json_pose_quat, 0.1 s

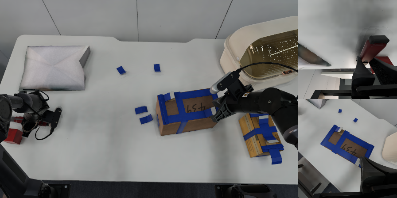R 281 -244 217, 38 31 -87, 64 -77 1, 0. L 285 453 30, 6 49 -87, -99 12 0, 28. Camera -8 -8 845, 43 -2 -90, -1 -100 2
{"right": {"position": [0.281, -0.244, 0.217], "rotation": [0.084, -0.909, -0.330, -0.242], "gripper": 0.000}, "left": {"position": [0.285, 0.453, 0.030], "rotation": [0.193, -0.641, 0.723, 0.170], "gripper": 0.028}}

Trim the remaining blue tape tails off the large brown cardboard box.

{"left": {"position": [0.281, 0.452, 0.016], "rotation": [0.189, -0.637, 0.728, 0.169], "gripper": 0.000}}
